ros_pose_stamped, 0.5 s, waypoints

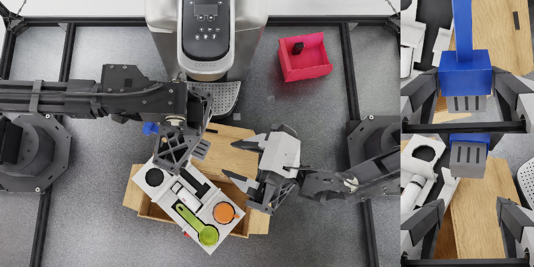R -51 -46 234, 31 78 -54, 94 -35 4, 48. L -17 40 222, 0 -1 -100, 91 -42 0, 44. Camera -165 1 815, 27 2 -96, 1 -100 -2
right_pose: {position: {x: -0.0512, y: -0.0462, z: 0.2339}, orientation: {x: -0.715, y: -0.509, z: -0.401, w: 0.260}}
right_gripper: {position: 0.0478}
left_pose: {position: {x: -0.0173, y: 0.0401, z: 0.2220}, orientation: {x: 0.842, y: 0.539, z: -0.002, w: 0.003}}
left_gripper: {position: 0.0441}

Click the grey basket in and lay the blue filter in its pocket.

right_pose: {position: {x: -0.0343, y: -0.0821, z: 0.2407}, orientation: {x: -0.630, y: -0.635, z: -0.358, w: 0.269}}
right_gripper: {position: 0.0325}
left_pose: {position: {x: -0.0142, y: 0.0486, z: 0.2629}, orientation: {x: 0.888, y: 0.460, z: 0.001, w: -0.001}}
left_gripper: {position: 0.0317}
